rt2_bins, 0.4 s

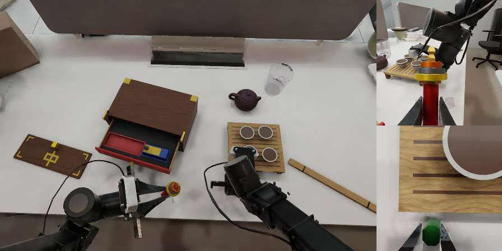R 332 -147 22, 42 0 -91, 0 -100 0, 20. L 261 58 140, 27 -96 -4, -96 -27 0, 16. Camera 154 -3 750, 44 2 -90, 5 -100 0

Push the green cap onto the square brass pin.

0 127 128 141 128 128 128 255 128 128 128 128 128 128 255
